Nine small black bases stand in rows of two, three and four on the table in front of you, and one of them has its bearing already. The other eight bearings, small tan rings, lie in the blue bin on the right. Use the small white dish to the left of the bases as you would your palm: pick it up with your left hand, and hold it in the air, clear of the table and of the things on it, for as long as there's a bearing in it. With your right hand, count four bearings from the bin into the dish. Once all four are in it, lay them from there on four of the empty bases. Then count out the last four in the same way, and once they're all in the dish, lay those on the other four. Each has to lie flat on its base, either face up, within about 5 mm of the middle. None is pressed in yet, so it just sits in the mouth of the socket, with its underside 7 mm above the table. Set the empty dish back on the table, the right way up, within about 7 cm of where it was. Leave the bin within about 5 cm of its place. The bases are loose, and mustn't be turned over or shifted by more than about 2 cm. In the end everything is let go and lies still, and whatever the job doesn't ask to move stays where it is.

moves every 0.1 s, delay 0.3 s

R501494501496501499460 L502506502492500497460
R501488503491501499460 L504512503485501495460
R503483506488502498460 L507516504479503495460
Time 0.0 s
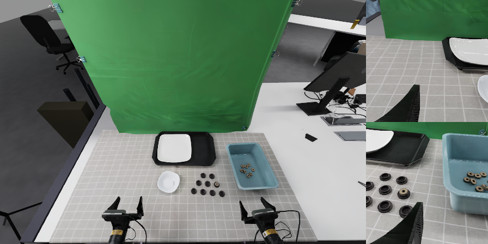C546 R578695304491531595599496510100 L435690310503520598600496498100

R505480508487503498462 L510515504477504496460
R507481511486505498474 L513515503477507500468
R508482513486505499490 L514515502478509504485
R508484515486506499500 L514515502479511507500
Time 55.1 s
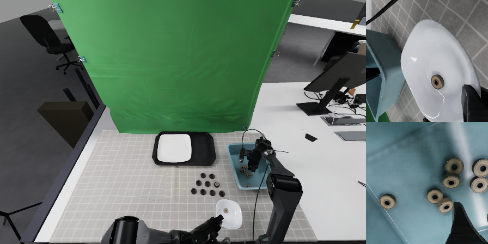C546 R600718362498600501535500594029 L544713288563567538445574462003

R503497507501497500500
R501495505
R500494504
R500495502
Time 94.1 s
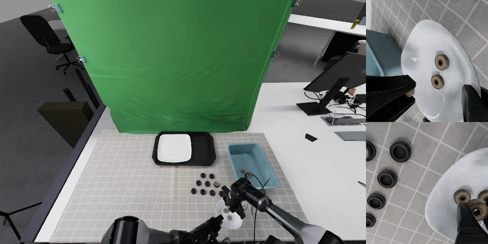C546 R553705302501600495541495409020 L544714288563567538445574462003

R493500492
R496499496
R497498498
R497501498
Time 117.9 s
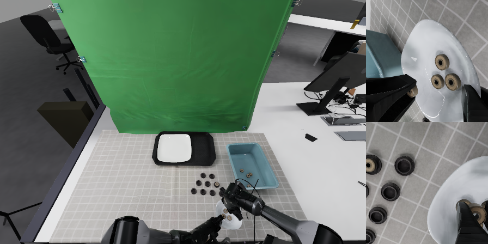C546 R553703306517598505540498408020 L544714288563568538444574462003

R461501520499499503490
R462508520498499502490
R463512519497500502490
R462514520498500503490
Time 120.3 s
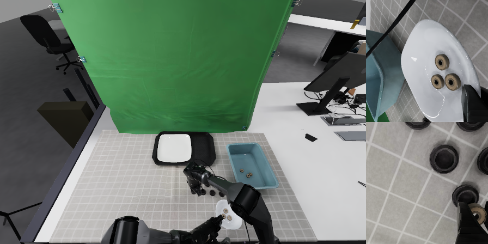C546 R514719332512599501540496408020 L544714288563568538444574462003

R501506501
R502508502
R503509502
R504509501
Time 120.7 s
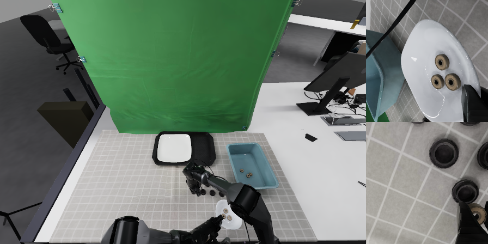C546 R513719332511599500540496408020 L544714288563568538444574462003

R503507501
R503506500
R503505501
R503504501
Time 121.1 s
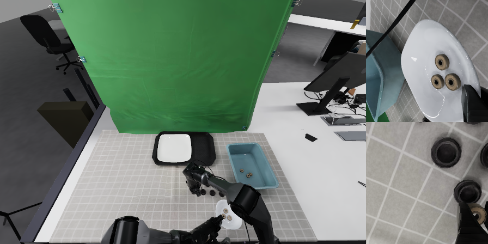C546 R513720332511599501540496409020 L544714288563568538444574462003

R502504501
R502504501
R502503501
R502502501
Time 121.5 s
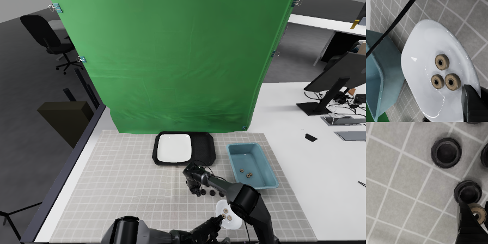C546 R513721332511599501541496409020 L544714288563568538444574462003

hold
hold
hold
hold
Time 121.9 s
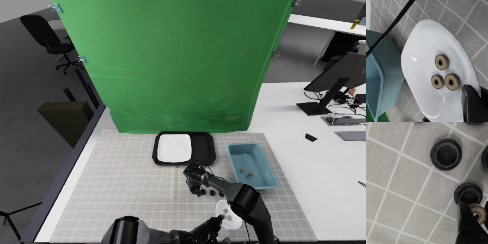C546 R513721332511599501541496409020 L544714288563568538444574462003

R502506500
R503512499
R504514499
R503512500
R502508501
R502505501
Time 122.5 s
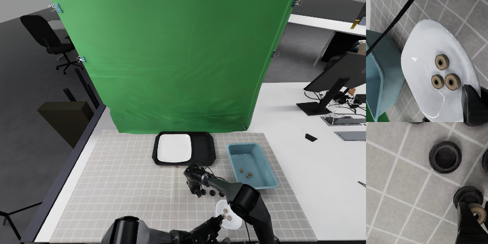C546 R514724332511599500541496409020 L544714288563568538444574462003

R501503500
hold
hold
hold
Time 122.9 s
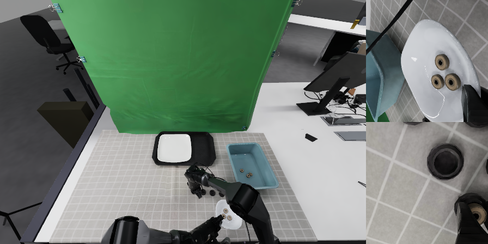C546 R515727332511599500540496409020 L544714288563568538444574462003

R500500501500500501520
R500500501500500501520
R500500500500500500514
hold
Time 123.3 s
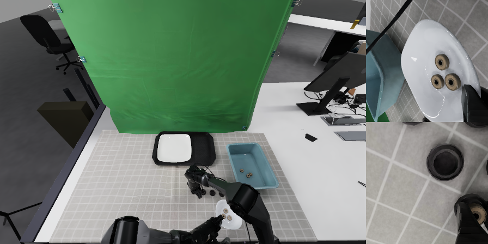C546 R515727332510599500540496409025 L544714288563568538444574462003

hold
hold
hold
hold
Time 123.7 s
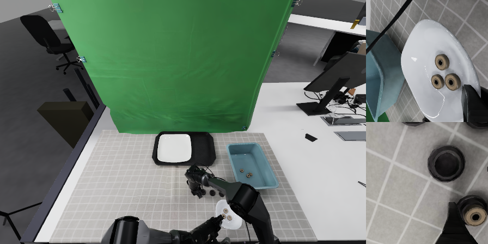C546 R515727332510599500541496409039 L544714288563568538444574462003

hold
R500496500
R500493500
R500487500
R499481500
R503477497501493500489
R508475493502486500489
R518477484503480499494
R527482476503477497500
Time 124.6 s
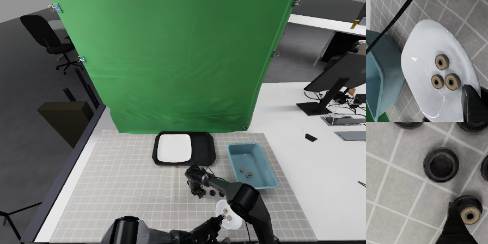C546 R516724331512599499541495409035 L544714288563568538444574462003

R530481474503478497500
R528479476503480499500
R524479480503483500500
R526471477504481499500
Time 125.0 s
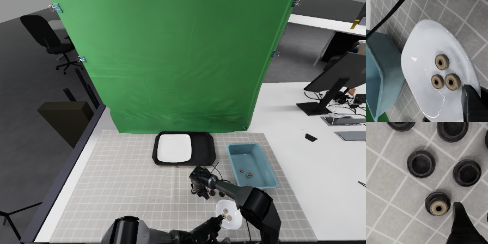C546 R523718324514599503559494420029 L544714288563568538444574462003

R529464474504479499500
R532467472504478498500
R534474471503479498500
R527484477503483498500
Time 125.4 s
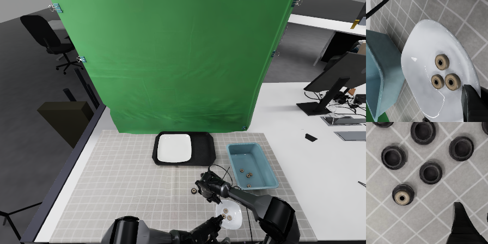C546 R532709316512599508574497433029 L544714288563568538444574462003

R525493479503483498500
R523498481503484498500
R520500484503485498500
R515501488503485499500
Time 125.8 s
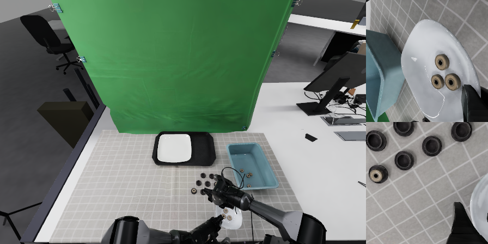C546 R541702308511599513585497448029 L544714288563568538444574462003

R512501490504485500500
R510502492504485501500
R507501495503488501500
R503500499503492501500
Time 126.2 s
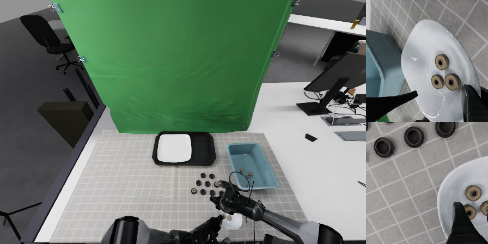C546 R547703302512598516592495461029 L544714288563568538444574462003

R500499501502495501500
R499501503502497501500
R500504503502498501500
R501506504
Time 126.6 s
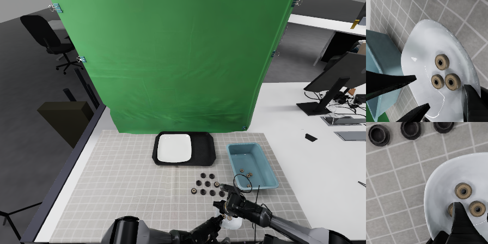C546 R549704300510598518595496470029 L544714288563568538444574462003

R501507504
R501506505
R501504504
R501502504
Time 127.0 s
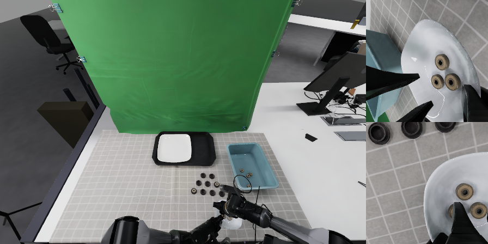C546 R550705300509598518596497471029 L544714288563568538444574462003

R500501503
R500501503
R500501503
R500501503
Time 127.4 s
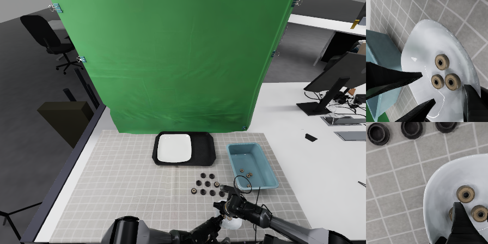C546 R550706300508598519596497471029 L544714288563568538444574462003

R500500503
hold
hold
hold
hold
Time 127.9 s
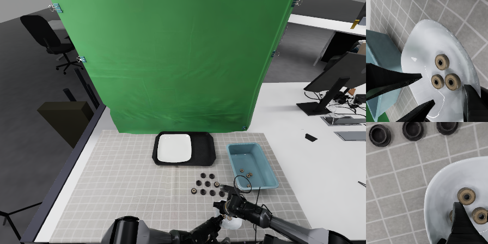C546 R550706301508598520596498472029 L544714288563568538444574462003

R501505501499494500500
R503509502498489500500
R502514502497487500500
R500515500497488500500
R498514498497490501500
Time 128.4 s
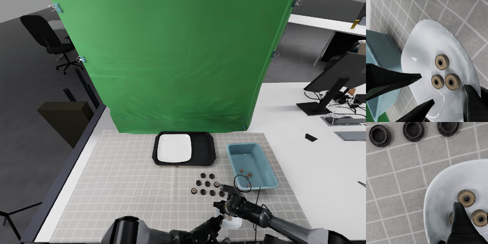C546 R550707302508598520597497477029 L544714288563568538444574462003

R498512498498494501500
R498510498
R498509498
R498507498
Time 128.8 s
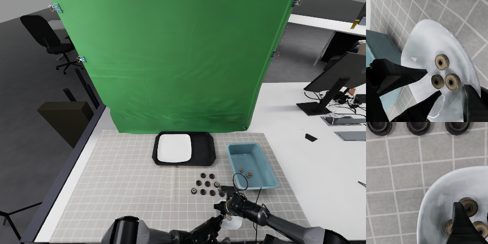C546 R551712302506598518599496489029 L544714288563568538444574462003

R499507498
R499507498
R499505498
R499503499
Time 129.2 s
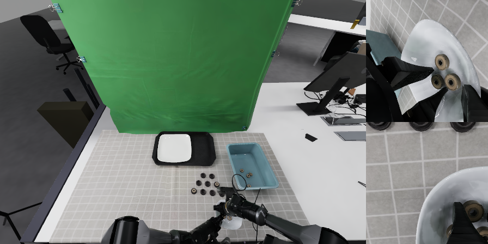C546 R550714302505598518599496490029 L544714288563568538444574462003

R500503499
R500503498
R500503498499501500480
R500503498499501500480
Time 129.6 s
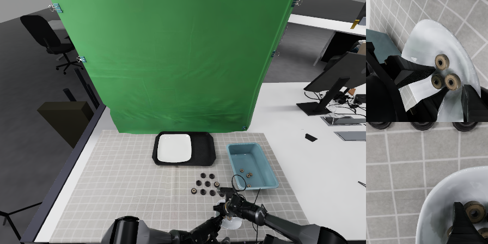C546 R550715302505598518600497491029 L543714288563568538444573461003

R500501499500501501489
R500501499500501501489
R500501499500501500489
hold
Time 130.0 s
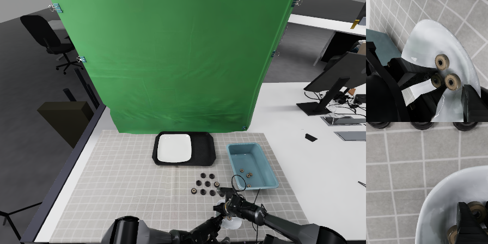C546 R550715302505598518599497491021 L543714288563568538444573461003

hold
hold
hold
R500493499
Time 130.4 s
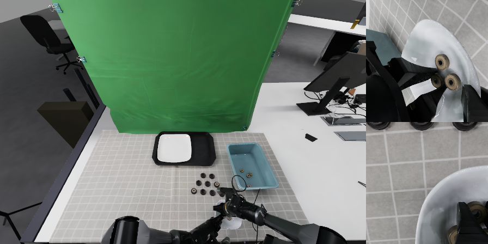C546 R550716302505598518599497489021 L543714288563568538444573461003

R500486499
R497474504
R492463509500500501490
R483461520 L499502500
R477465527500499502490 L498503500
R479473527 L499503500
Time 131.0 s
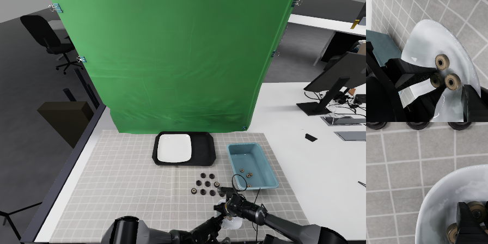C546 R550711302507598517599495489021 L544713288564567538445574462003

R477485529 L499503500
R476494532 L499502500
R473499535 L499502500
R473506535500500501490 L499502500
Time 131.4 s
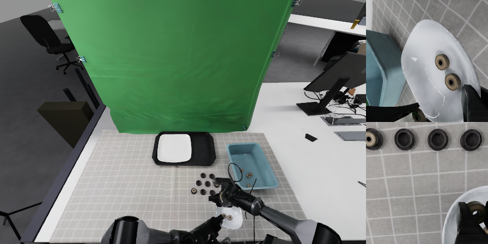C546 R543703310505598517599497489021 L544713288564567538445574462003

R473512534 L499502500
R474516534 L499502500
R480509525501499503490 L499502500
R479507526501499503490
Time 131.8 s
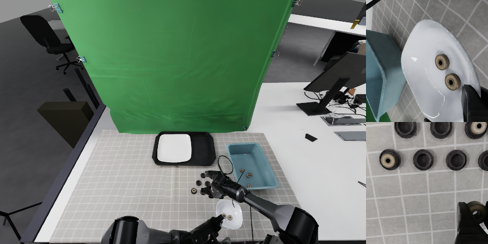C546 R535708320508599514599494489021 L544713288564567538445574462003

R476507530501499503490
R474509533502500503490
R480505526502500503490
R482502524502500502490
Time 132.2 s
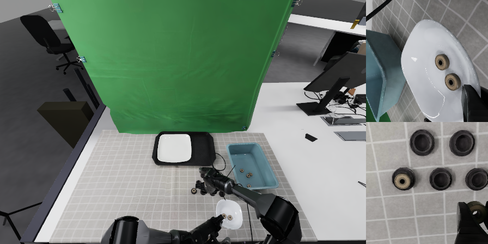C546 R529714327507599512599494489021 L544713288564567538445574462003

R483500523
R484499522
R487498519
R489497516
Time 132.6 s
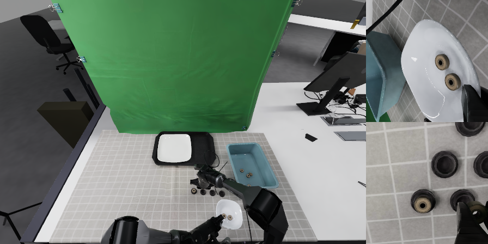C546 R523718334507599513599495489021 L544713288564567538445574462003

R492495512
R495494508
R497492506
R498491505
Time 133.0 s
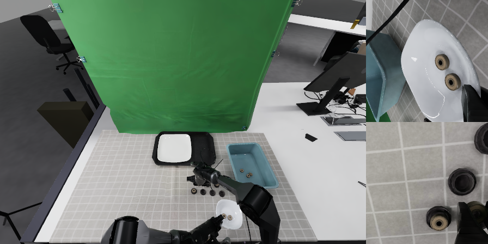C546 R520720338506599513599495489021 L544713288563567538445574462003

R498491505
R498492505
R498493503
R500498503
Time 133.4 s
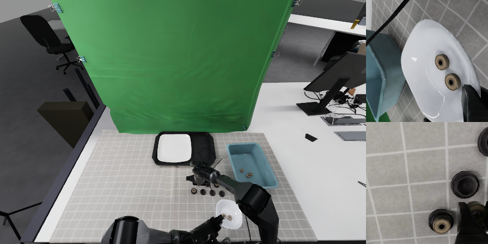C546 R520720339506599513599495489021 L544713288563567538445574462003

R500502503
R501505503
R500507504
R501509503
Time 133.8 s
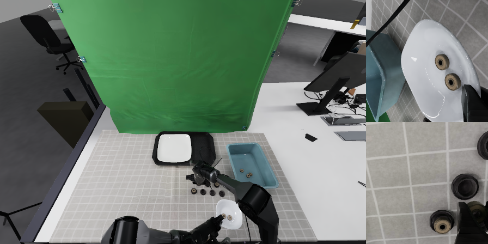C546 R520719340506599514599496489021 L544713288563567538445574462003

R500507502
R499505501
R500504500
R500504500
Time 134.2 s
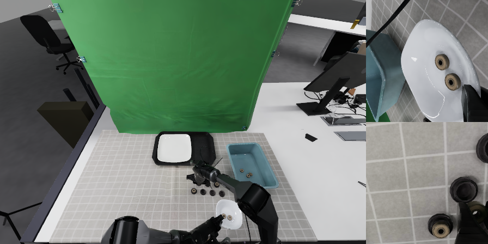C546 R520721341506599514599496489021 L544713288563567538445574462003

R500504500
R500504500
R500503499
R501503499
R501502499
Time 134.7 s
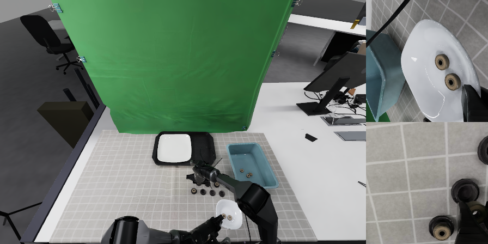C546 R520721341505599514599496489021 L544713288563567538445574462003

hold
hold
hold
hold
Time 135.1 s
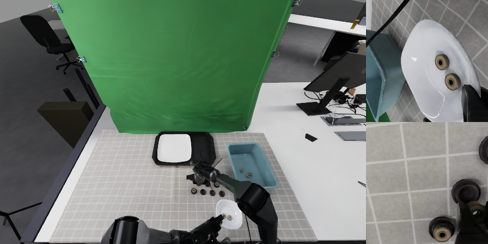C546 R520722341505599514599496489021 L544713288563567538445574462003

R500506503
R500512505
R500514506
R501513506
R501508505
R500505503
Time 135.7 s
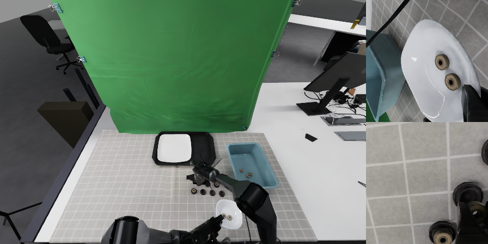C546 R520725342505599514599496489021 L544713288563567538445574462003

R500503502
R500502501
hold
hold
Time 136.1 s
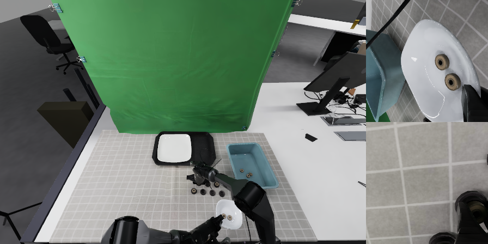C546 R520727343505599513599496489021 L544713288563567538445574462003

R501500501500499500519
R500500501500499500519
R501500501500499500514
hold
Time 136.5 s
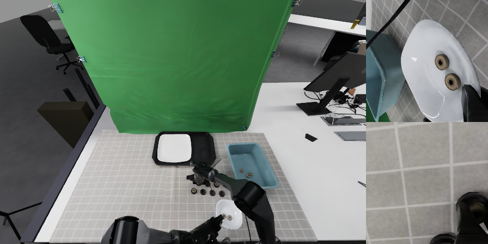C546 R520727343505599514599496489025 L544713288563567538445574462003

hold
hold
hold
hold
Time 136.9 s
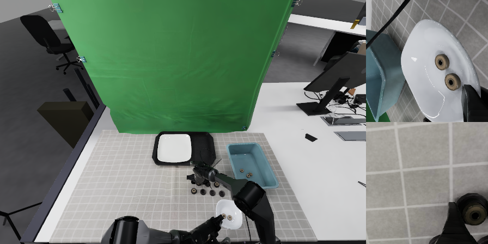C546 R520727343505599514599496490039 L544713288563567538445574462003

hold
R499496500
R499493500
R500487500
R499481500
R502476494498507501489
R505474489497514502489
R511477479495519502494
R516480470495521502500
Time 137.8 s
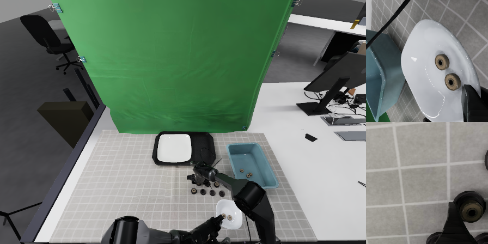C546 R521725342506599513599495490035 L544713288563567538445574462003

R521481464494521502500
R522481461494520502500
R517483469496516502500
R517480469496516502500
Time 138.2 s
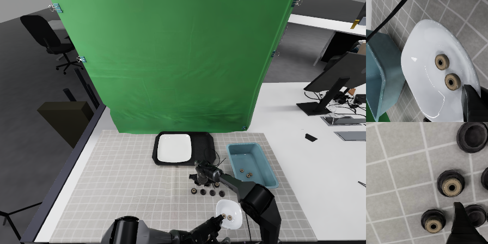C546 R526719335506600507595496470029 L544713288563567538445574462003

R519476467495518502500
R520472464494520503500
R520471464494521503500
R519476465494521504500
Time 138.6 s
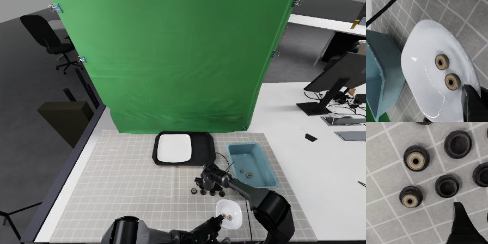C546 R532713325505600502589497454029 L544713288563567538445574462003

R519481465494521504500
R518488466494522504500
R517493467494522504500
R516497470495521504500
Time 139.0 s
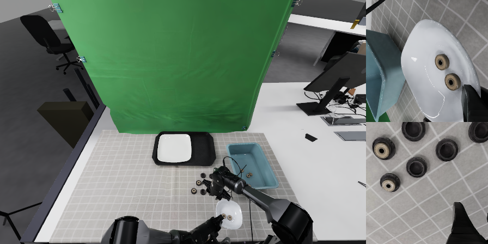C546 R539705315500600496576497435029 L544713288563567538445574462003

R514499472495521505500
R512500476496521505500
R509501480497520506500
R505500488498515504500
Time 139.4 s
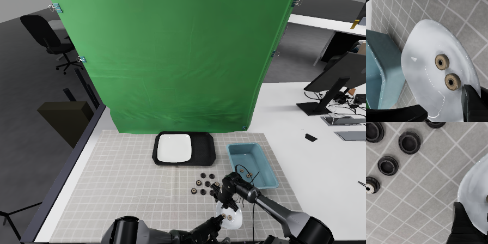C546 R545704305495599491560496420029 L544713288563567538445574462003

R503500490498515505500
R503500491498516505500
R503500493499514504500
R501499496499508503500
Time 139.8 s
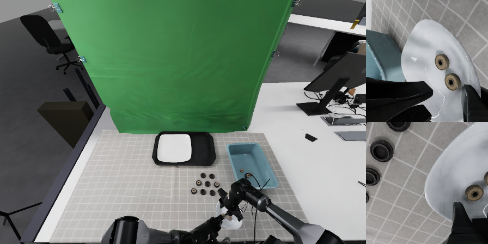C546 R549705300488599489544495411029 L544713288563567538445574462003

R499498498500504502500
R498501498
R498504498
R497506497
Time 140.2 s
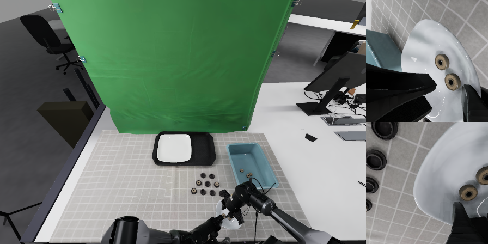C546 R550706298484598489535495406029 L544713288563567538445574462003

R496506497
R496506497
R497504497
R498502497
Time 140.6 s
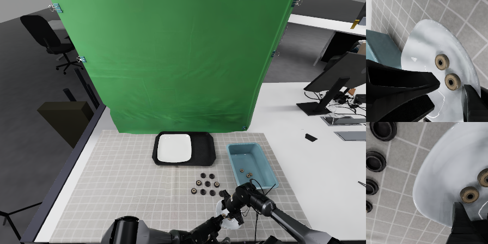C546 R550707298484598490534496406029 L544713288563567538445574462003

R498501497
R498500497
R498500497
R498500497
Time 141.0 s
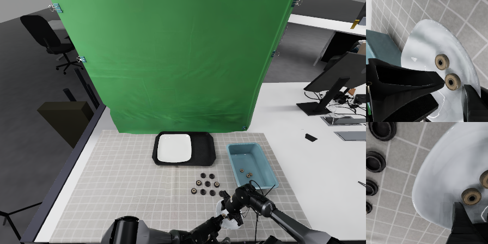C546 R550708298483598491534497406029 L544713288563567538445574462003

R498500498
hold
hold
hold
hold
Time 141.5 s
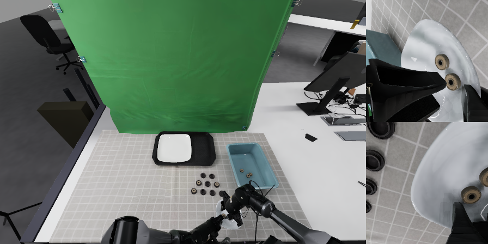C546 R549708297483598490533497406029 L544713288563567538445574462003

R500506498
R499511496
R499513496
R499509498
R499508499
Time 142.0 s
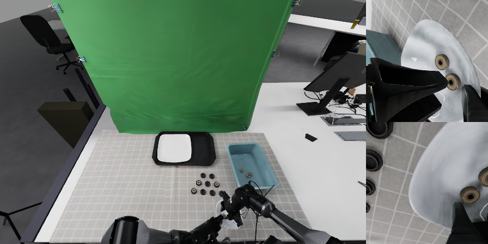C546 R549710297483598490533496406029 L544713288563567538445574462003

R499508500
R500509500
R500506501
R500506501
